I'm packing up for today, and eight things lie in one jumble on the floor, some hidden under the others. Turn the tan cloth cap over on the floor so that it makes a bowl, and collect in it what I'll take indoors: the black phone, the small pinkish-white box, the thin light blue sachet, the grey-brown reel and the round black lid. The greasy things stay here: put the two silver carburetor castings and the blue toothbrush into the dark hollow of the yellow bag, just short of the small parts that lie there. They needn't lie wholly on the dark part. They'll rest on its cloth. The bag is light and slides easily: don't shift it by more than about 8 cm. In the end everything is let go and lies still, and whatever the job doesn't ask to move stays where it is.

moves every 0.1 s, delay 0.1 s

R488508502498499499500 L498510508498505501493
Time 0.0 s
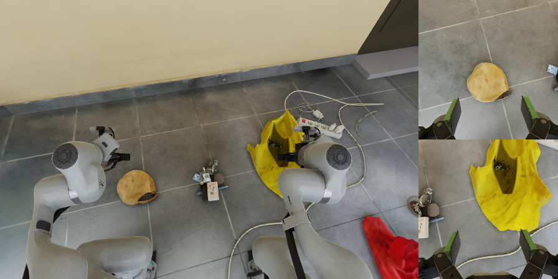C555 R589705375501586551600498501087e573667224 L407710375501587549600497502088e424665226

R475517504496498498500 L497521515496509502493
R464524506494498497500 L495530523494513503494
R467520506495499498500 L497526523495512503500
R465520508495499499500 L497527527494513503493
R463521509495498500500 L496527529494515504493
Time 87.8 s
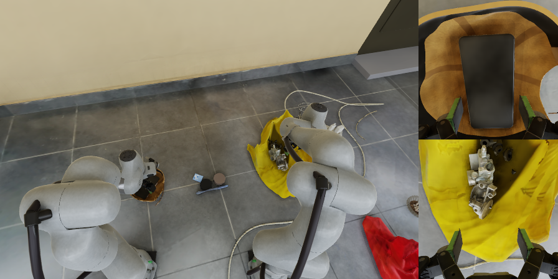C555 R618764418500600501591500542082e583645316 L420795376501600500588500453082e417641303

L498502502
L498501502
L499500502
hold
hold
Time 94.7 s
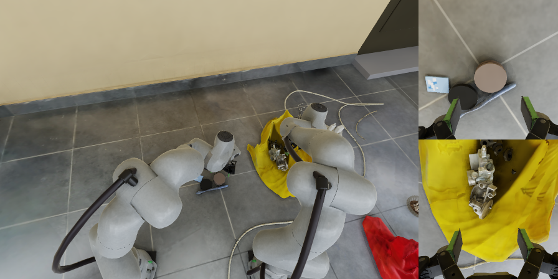C555 R618764418500600501591500542082e583645316 L520785394500600500597500474087e458655317

hold
L500511500
L500522500
L500532500
L500538499
L500540498
L501539498
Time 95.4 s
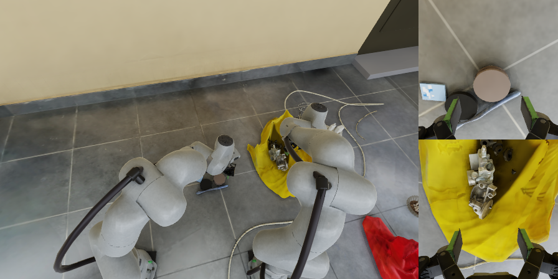C555 R618764418500600501591500542082e583645316 L520795394499600501596502474087e462658320

L501530498
L502522499
L503512499
L504505500498499498500
L504501499498500498500
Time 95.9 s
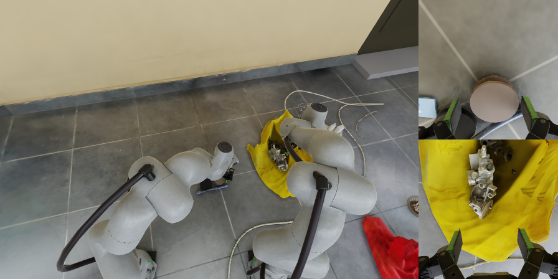C555 R618764418500600501591500542082e583645316 L519804394498600501596503474087e465663323

L504500499498500497500
L503501498498499498500
L502502498498499498500
L502503498498499498500
L503503498498499498500
L503502498498499497500
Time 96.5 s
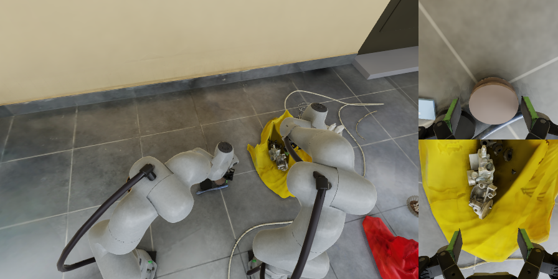C555 R618764418500600501591500542082e583645316 L519804394497600501596503474087e466663323

L503501499498499497500
L503500499498500497460
L503500499498500498460
L502500499499501498460
L501500499499501499460
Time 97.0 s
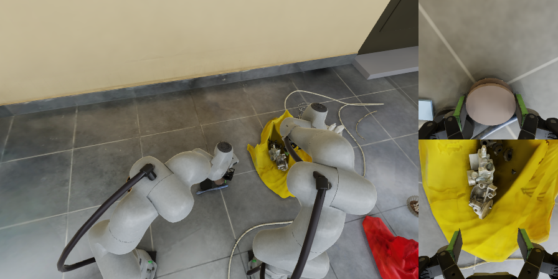C555 R618764418500600501591500542082e583645316 L520804394499600501597501475068e466663323

L500500500500500500500
hold
hold
L500500500500500500514
L500493500500500500460
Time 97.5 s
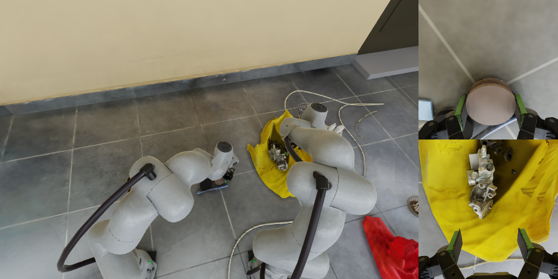C555 R618764418500600501591500542082e583645316 L520804394499600500597501475068e466663323

L500485500500500500460
L500471500500500500460
L498457499500500500460
L495445496499500501460
L493451493499500502460
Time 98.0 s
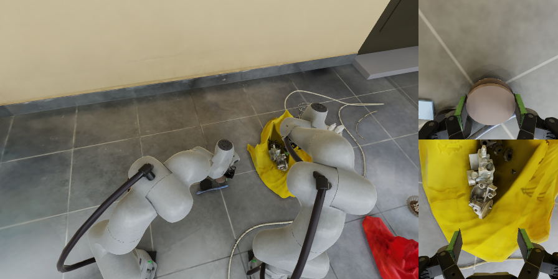C555 R618764418500600501591500542082e583645316 L522799396501600501597499475068e464661322

L488449492
L484449491500501503490
L481446490500500504490
L481456489500500503490
L470462487500501503490
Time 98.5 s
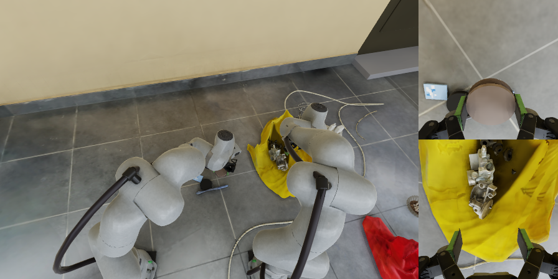C555 R618764418500600501591500542082e583645316 L522782397502600501597498475068e458655318

L458469486500502503490
L447473484499503504490
L454478484499503503490
L451482483499504503490
L447486483499504502490
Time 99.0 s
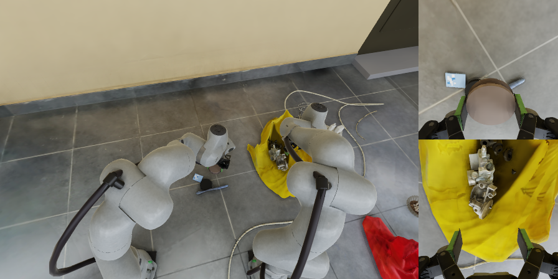C555 R618764418500600501591500542082e583645316 L511775397501600501597499474068e450650314

L441490483499505502490
L450491484500504502490
R489501496500495500500 L449491485500505501490
R478501492500490500500 L450491485501505501490
R468502488500486500500 L446492486501505500490
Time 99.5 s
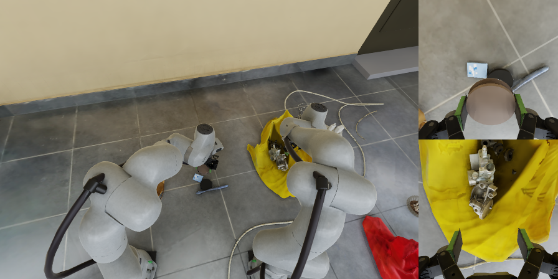C555 R616764418500600500589500545082e583645316 L495775395499600499596500470068e443646311

R472502487500488500500 L455492486502504500490
R470500483501487499492 L453492486501504500490
R469498482502486499492 L452491485501505500490
R465497480502484499492 L447492485501506500490
R472497483503487498500 L456492486502505500490
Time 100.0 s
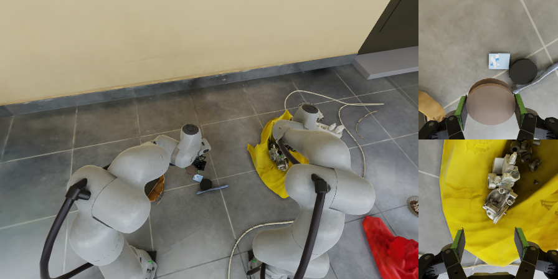C555 R606766415498600498581503559074e581644314 L480775395499600499594501467068e436643308

R471497483503486498500 L455492485502505499490
R470498483503485498500 L455492484501505499490
R467499481503483498500 L450492484501505499490
R474498484503487498500 L458493485501504500490
R473498483503486498492 L457493485501504499490
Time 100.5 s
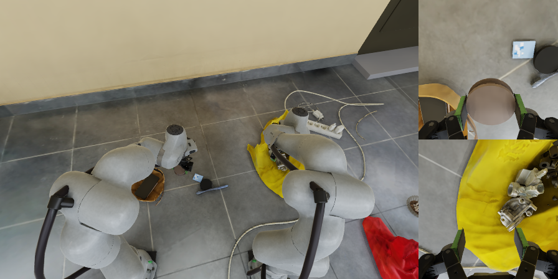C555 R594767411498600498570503572074e578643309 L464774394499600499593501464068e428641304

R472498483503485499492 L457493484501505499490
R468499482503483499492 L452493484502506499490
R474498484503487499500 L461493485502505499490
R472498483503487499500 L460493484502505499490
R471498483503486499500 L460494484501505499490
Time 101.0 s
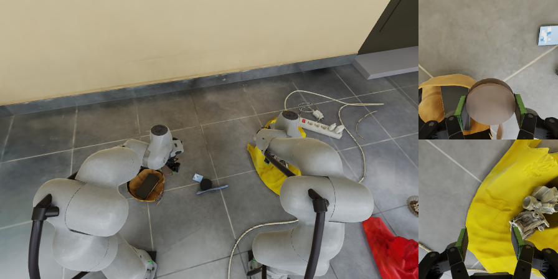C555 R584767407499600497557503582066e575642306 L449774393499600499592501461068e422640301

R467499482503484499500 L454494484501505499490
R473498484503487499500 L463495485501505499490
R469499483504485499492 L463499485501505499490
R467499482504483500492 L463504484501505498490
R466499481504483500492 L465507485501505499490
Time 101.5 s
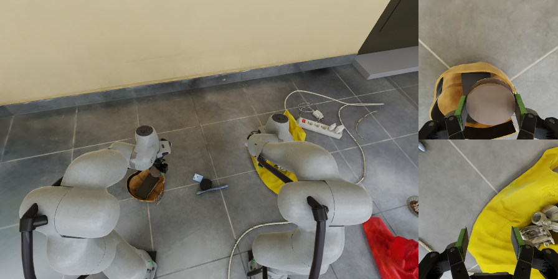C555 R574768403500600497541502591058e573641303 L434775392499600499591501458068e418640299

R461499479503482500500 L472515485501504499490
R457499478503480500500 L481522487501504499490
R462498480503483500500 L490523488501503499490
R461499480504482501492 L495529490
R460499479504481501492 L499534492
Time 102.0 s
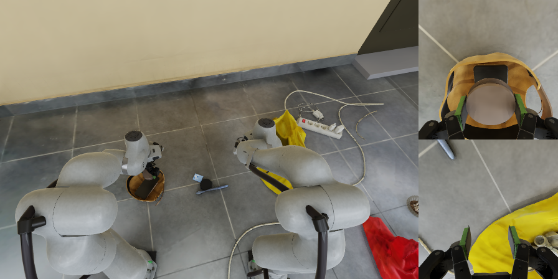C555 R559769398501600497520503598058e571640300 L426781390500600500590500456068e417640300

R466499481503483501492 L501532494
R463499480503482501495 L501529494
R460499480503481501500 L502525495
R465499482503483501500 L503518495
R463501480503481501500 L504513495
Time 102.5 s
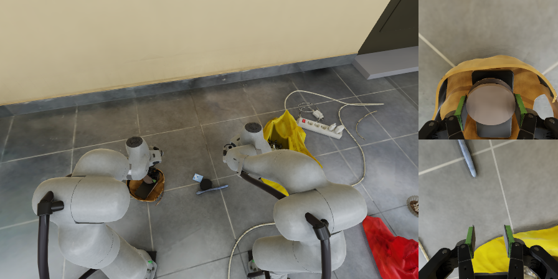C555 R545771392501600497498503600045e568640297 L425790389500600500590500456068e423642307

R462503480503480501500 L504510495
R468503482503483501500 L505507496
R467508482503486501494 L505505496
R466513482503489501494 L505503496
R466516483503491501494 L505503496
